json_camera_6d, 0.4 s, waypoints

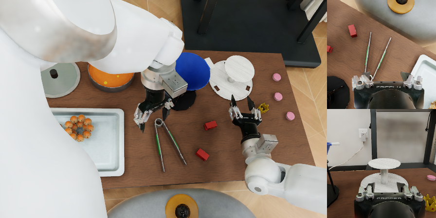R 268 -41 944, -2 -78 62, 98 9 15, 55. L -30 49 809, -6 64 77, -80 43 -42, 78. Camera 1068, 18 -41 -90
{"right": {"position": [0.268, -0.041, 0.944], "rotation": [0.172, -0.614, -0.770, 0.985, 0.089, 0.149], "gripper": 0.055}, "left": {"position": [-0.030, 0.049, 0.809], "rotation": [0.602, 0.637, -0.482, -0.796, 0.432, -0.424], "gripper": 0.078}}

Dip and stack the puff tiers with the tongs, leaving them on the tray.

{"right": {"position": [0.268, -0.041, 0.944], "rotation": [0.172, -0.614, -0.770, 0.985, 0.091, 0.148], "gripper": 0.056}, "left": {"position": [0.005, 0.056, 0.844], "rotation": [0.377, 0.660, -0.650, -0.926, 0.239, -0.294], "gripper": 0.078}}
